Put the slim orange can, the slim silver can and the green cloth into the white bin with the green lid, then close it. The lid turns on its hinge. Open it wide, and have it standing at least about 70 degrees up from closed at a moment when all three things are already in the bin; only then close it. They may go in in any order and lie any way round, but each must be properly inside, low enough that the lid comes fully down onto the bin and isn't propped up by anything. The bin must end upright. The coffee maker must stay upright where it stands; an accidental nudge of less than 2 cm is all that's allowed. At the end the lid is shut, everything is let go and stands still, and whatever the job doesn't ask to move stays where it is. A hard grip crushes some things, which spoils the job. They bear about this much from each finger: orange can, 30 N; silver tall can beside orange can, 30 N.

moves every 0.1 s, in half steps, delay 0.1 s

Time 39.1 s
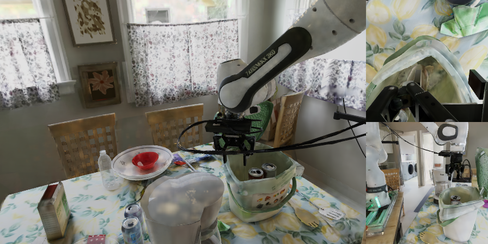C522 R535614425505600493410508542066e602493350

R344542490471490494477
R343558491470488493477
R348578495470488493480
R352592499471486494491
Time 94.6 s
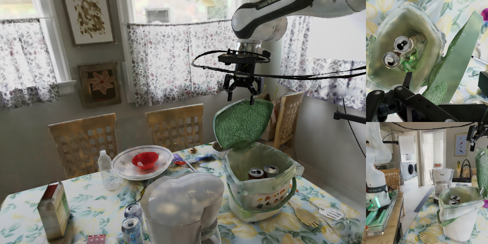C522 R549573462486598487423498564088e611496363

R509528526506506492500
R509522526506506492500
R509520526506506492500
R509520526506506492500
R509520526506506492500
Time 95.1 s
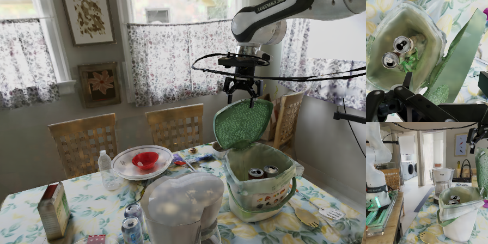C522 R549575462486598487424498564088e611497364

R506518521505506494500
R501514514504504495500
R499506507
hold
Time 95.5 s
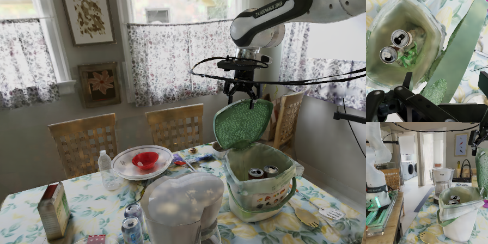C522 R550578465489599489425498566088e610497365

R500496500
R502496501
R503496500
R501496498
R500496500
R500496500
R500496500
R501496498
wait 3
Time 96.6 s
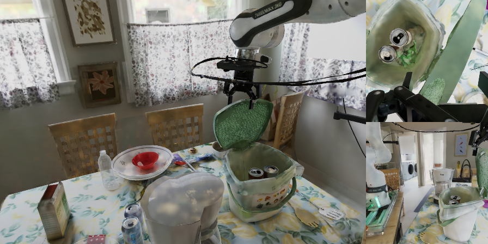C522 R550578466489599490425498566087e610497365

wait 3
R506504484
R512508471
R521514444
R528520427
R530524411502498510500
R532528399506494518500
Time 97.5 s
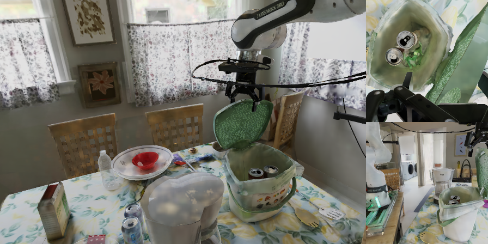C522 R552579460490599489425500566088e611495360

R536536392509490526500
R539542384513486534500
R539552384515484538500
R538560389515486538500
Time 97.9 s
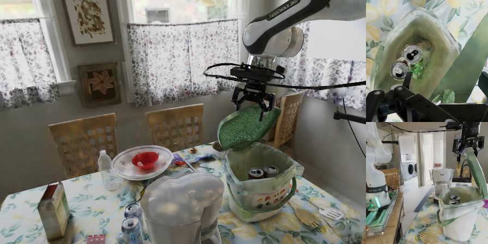C522 R554584447478597490422488561088e613489346

R538572399516488540500
R533578408518492541500
R530584421519496542500
R526586428519498542500
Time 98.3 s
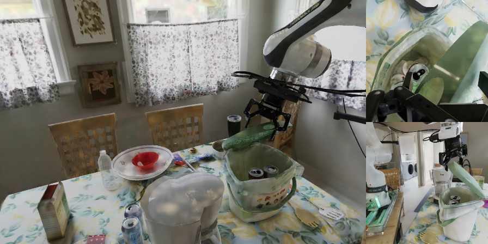C522 R559594433459591493422469555088e615487332

R520586441519500539500
R519584453518500538500
R514582468516504534500
R511580481516508531500
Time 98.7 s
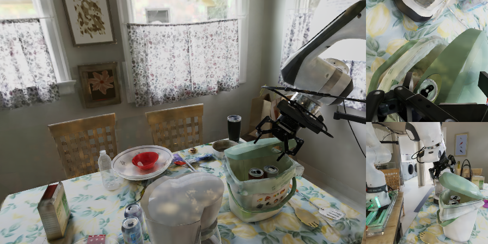C522 R562606424440580499431449551088e616486329

R509580495515514528500
R510582503514518527500
R511578509514520524500
R511576515513520522500
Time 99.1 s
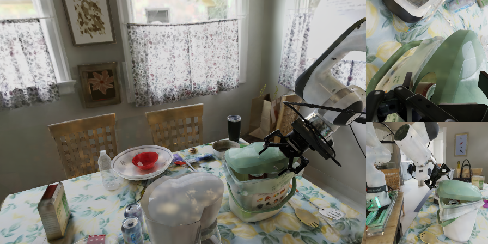C522 R563616422428569508444434551087e617487334

R511570517512520520500
R510564519510518519500
R510554513510516519500
R512548510510514519500
